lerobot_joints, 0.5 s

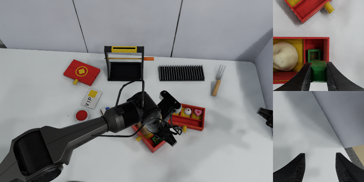R joints -29 78 -51 0 35 -1, 296 -473 171, 44 -24 -86, -49 -87 0, 40. L joints -56 121 -101 -2 57 -4, 271 -104 122, 11 -26 -96, -75 -65 10, 20. Camera 11 -37 827, 50 2 -87, 5 -100 0
{"right_j1.pos": -29.4, "right_j2.pos": 77.9, "right_j3.pos": -50.6, "right_j4.pos": 0.1, "right_j5.pos": 35.3, "right_j6.pos": -1.2, "right_grip.pos": 40, "left_j1.pos": -55.9, "left_j2.pos": 121.4, "left_j3.pos": -100.8, "left_j4.pos": -2.4, "left_j5.pos": 57.3, "left_j6.pos": -4.1, "left_grip.pos": 20}

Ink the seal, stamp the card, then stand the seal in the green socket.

{"right_j1.pos": -29.4, "right_j2.pos": 77.9, "right_j3.pos": -50.6, "right_j4.pos": 0.1, "right_j5.pos": 35.3, "right_j6.pos": -1.2, "right_grip.pos": 41, "left_j1.pos": -55.3, "left_j2.pos": 123.6, "left_j3.pos": -96.0, "left_j4.pos": -2.8, "left_j5.pos": 50.4, "left_j6.pos": -2.9, "left_grip.pos": 0}
